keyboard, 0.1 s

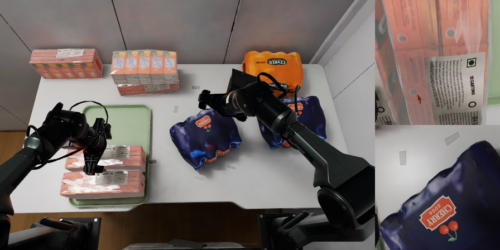R 107 663 350, -24 90 36, 94 31 -15, 100. L -237 723 220, 8 100 -1, 3 0 100, 99. Camera 862, 2 92 40, 100 -2 0

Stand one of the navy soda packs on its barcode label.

R> d5 f1 w3 q3 j1 L> d8 r3 w2 i1 e3 l2
